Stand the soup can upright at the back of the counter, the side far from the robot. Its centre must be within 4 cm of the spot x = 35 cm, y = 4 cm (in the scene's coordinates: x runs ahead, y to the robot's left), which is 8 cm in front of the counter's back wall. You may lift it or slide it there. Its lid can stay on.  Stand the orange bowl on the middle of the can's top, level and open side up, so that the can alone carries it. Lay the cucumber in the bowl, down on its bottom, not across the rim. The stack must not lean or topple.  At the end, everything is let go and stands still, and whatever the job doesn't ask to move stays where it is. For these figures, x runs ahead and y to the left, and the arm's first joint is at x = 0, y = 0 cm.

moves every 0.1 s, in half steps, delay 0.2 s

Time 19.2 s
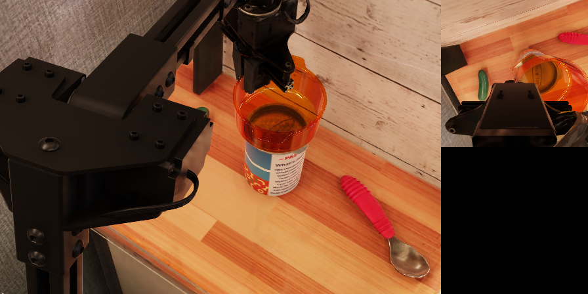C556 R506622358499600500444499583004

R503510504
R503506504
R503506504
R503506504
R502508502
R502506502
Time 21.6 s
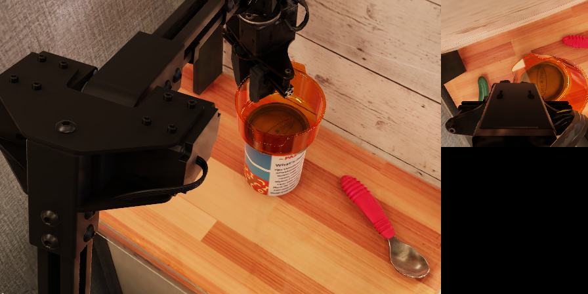C556 R507626359501600500445500584016

R500478498500500500523
R498456500500500500523
R475444510502504502512
R455428521506506499500
R433458528506506501500
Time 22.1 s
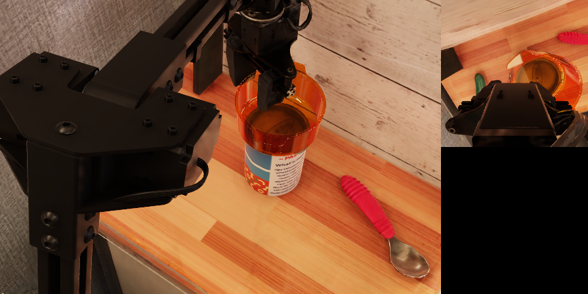C556 R507622358499600498446502584038

R424488531506504501500
R425504527503504504500
R448504518
R467530511502502502500
R475558510
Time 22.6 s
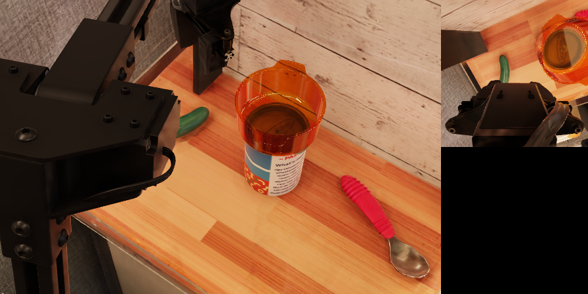C556 R492617363499600500449499586038

R475572506
R478570501
R488560498
R493548497
R494540499
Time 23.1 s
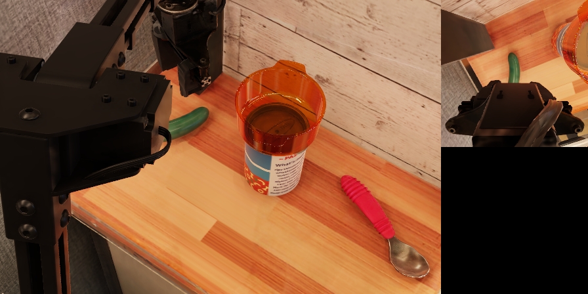C556 R489630365499600502451498587038

R496532501
R494526499
R496520499
R496518499
R496520501
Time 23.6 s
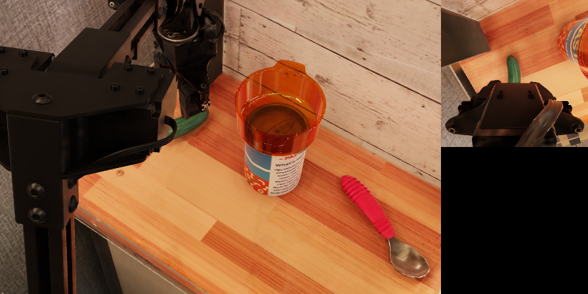C556 R489637365499600502450498587038

R494520501498504502500
R494518499
R496516501
R496510501
R496506501
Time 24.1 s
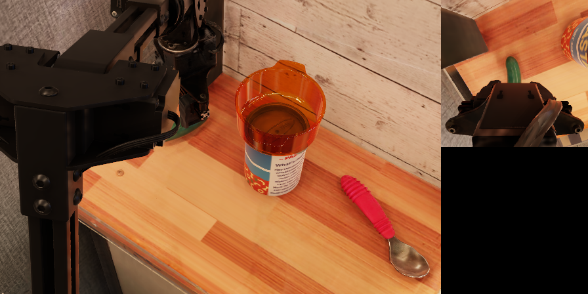C556 R488641365498600501451499587038

R496502501
R496502501
R496502501
R498502500
R498502500
hold
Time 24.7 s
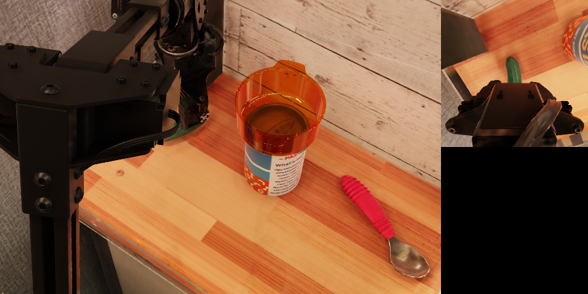C556 R488641365498600501452498588038

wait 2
R498514498
R497528496
R495536497500498500500
R496536499
R498526498
R498518498
R498508500
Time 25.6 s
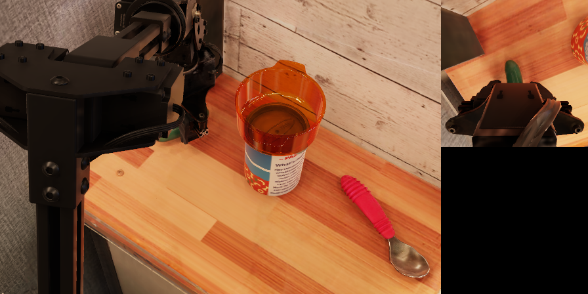C556 R488649365498600502452498588038

hold
R498500500498498500461
R498500500498498500462
R498500498500498500477
R498498502500498500480
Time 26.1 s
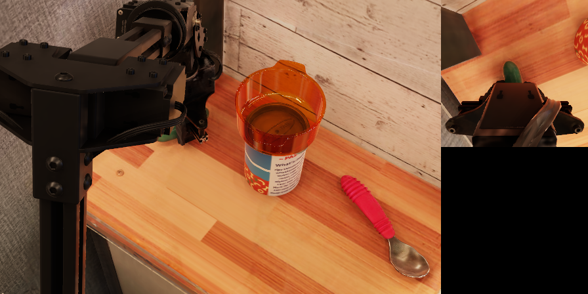C556 R488650365498600501452498588020

R498500500500498500481
R500498500500500500481
R500480502
R501462504
R501456504502500500490
R501452510506500497490
R501466508
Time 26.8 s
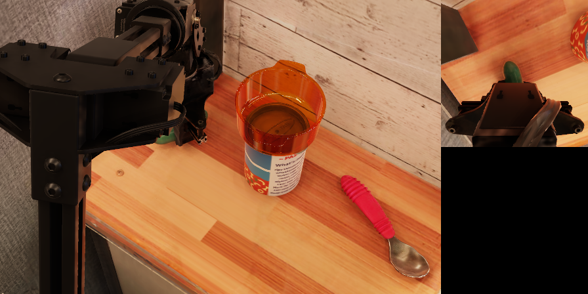C556 R488647364498600499452499588020

R501482506
R502490502
R504490501
R505490503
R503490504
R502494502
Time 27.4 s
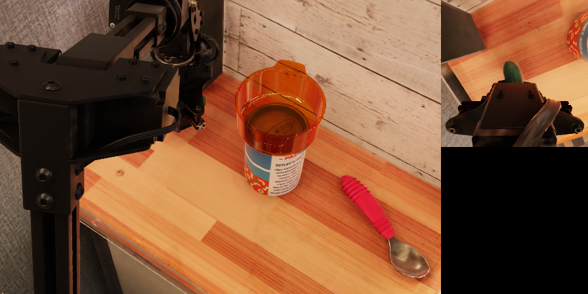C556 R487644365498600501451498587020

R502496500
hold
hold
hold
hold
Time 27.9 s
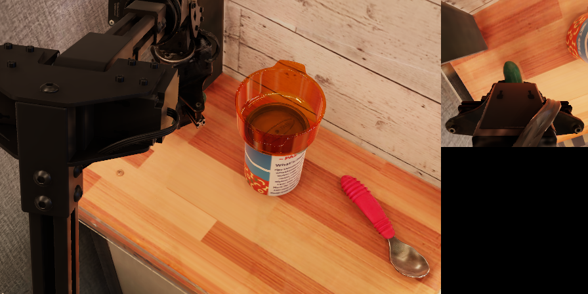C556 R487643365498600501451498587020

R500482502
R500462502
R500432502
R500410500
R506398499
R512396496504498501490
R534430485
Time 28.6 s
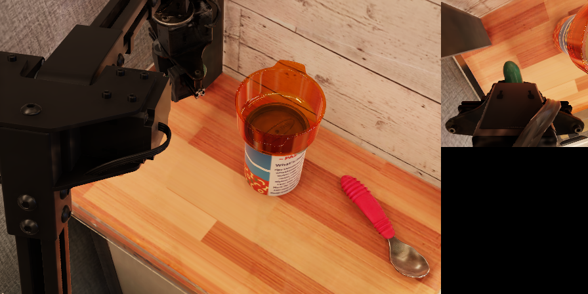C556 R487628364498600500452499588020

R557466474
R562484467
R561494463
R561506459
R557512463
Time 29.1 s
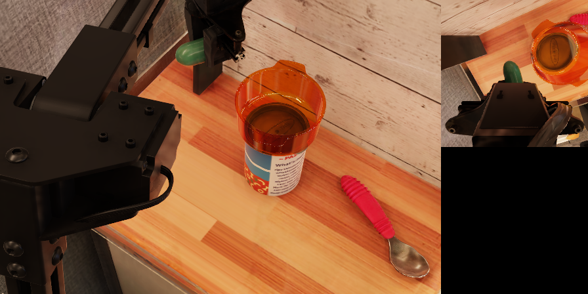C556 R498614360499600504451496587020

R550510469
R544508471
R535520477500502502490
R526532484
R511544490498500502490
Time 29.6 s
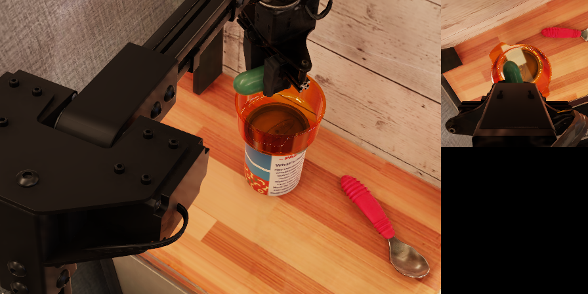C556 R510615352499600501451498587020

R503544495
R500534498
R497534496
R499532496
R499532496
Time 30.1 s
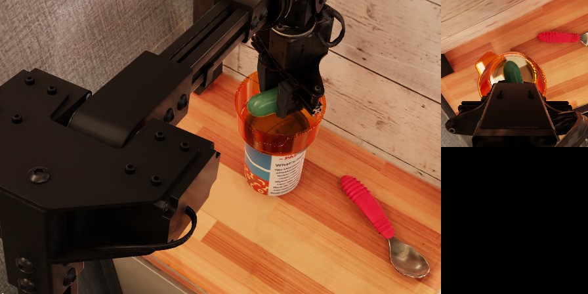C556 R513621351499600503452497588020

R498526498
R500524498
R499526496
R497528496
R497526496
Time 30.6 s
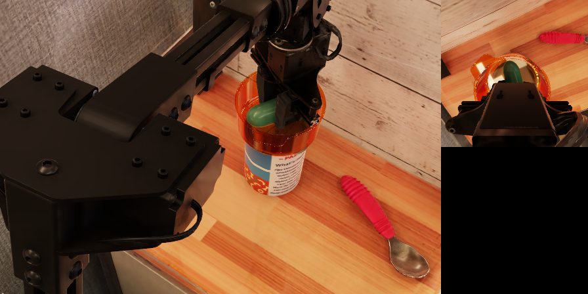C556 R513625351499600502452498587020

R499520496
R499514496
R500512498
R500512498
R500512498
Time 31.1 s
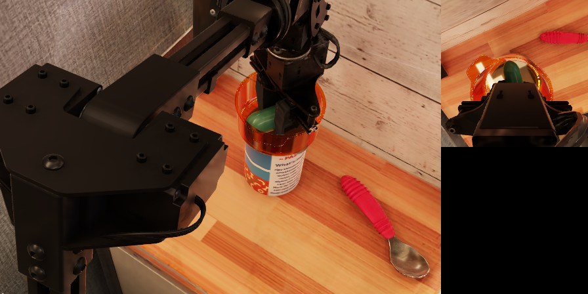C556 R513627351499600502452498587020

R500508498
R500504498
hold
hold
hold
